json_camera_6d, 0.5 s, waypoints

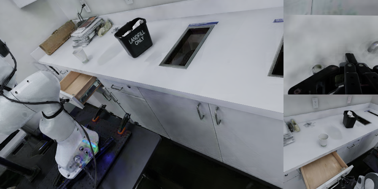R -558 45 1273, 68 -8 73, -72 -21 66, 0. Camera 533, -41 -63 -66
{"arm": {"position": [-0.558, 0.045, 1.273], "rotation": [-0.098, 0.975, 0.198, -0.723, -0.207, 0.659], "gripper": 0.000}}

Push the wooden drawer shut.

{"arm": {"position": [-0.502, -0.034, 1.308], "rotation": [-0.093, 0.976, 0.195, -0.733, -0.200, 0.650], "gripper": 0.000}}
